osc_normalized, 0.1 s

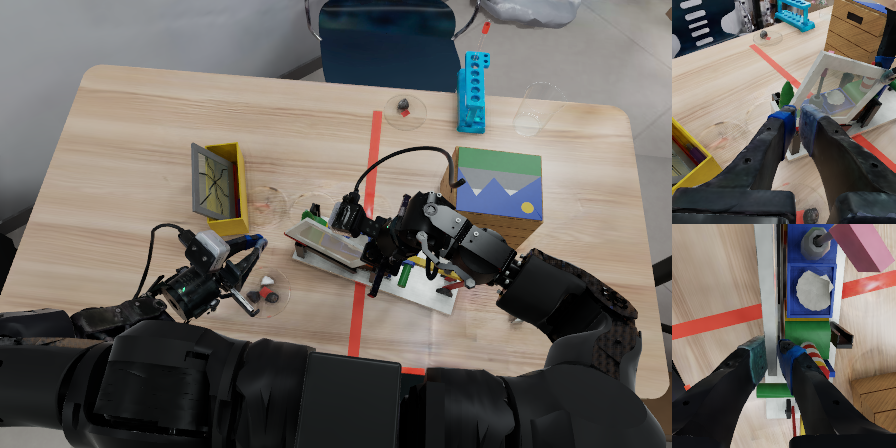R 252 0 126, 7 30 -95, 97 -23 0, 6. L 232 169 185, 77 -58 -25, -60 -80 0, 3. Camera -6 22 863, 38 5 -92, 13 -99 0

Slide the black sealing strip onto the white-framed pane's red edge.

[-0.006, 0.008, 0.000, 0.020, 0.000, -0.005, 1.00, 0.029, -0.046, 0.013, 0.010, 0.005, 0.000, 0.94]
